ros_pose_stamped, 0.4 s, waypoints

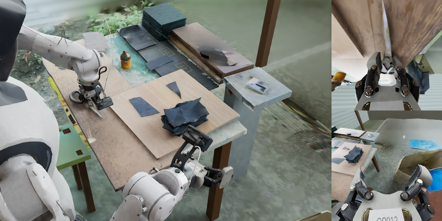R 461 -341 291, 93 26 -27, 27 -96 1, 126. L 351 364 12, -1 13 -99, -99 -11 -1, 28. Camera 25 -836 1035, 38 65 -66, 86 -50 0
right_pose: {position: {x: 0.4605, y: -0.3411, z: 0.2909}, orientation: {x: -0.788, y: -0.111, z: -0.600, w: 0.081}}
right_gripper: {position: 0.1262}
left_pose: {position: {x: 0.3515, y: 0.3643, z: 0.0122}, orientation: {x: -0.744, y: 0.665, z: 0.047, w: 0.047}}
left_gripper: {position: 0.0280}

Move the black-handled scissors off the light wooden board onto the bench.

left_pose: {position: {x: 0.3499, y: 0.3647, z: 0.0269}, orientation: {x: -0.743, y: 0.665, z: 0.052, w: 0.046}}
left_gripper: {position: 0.0000}
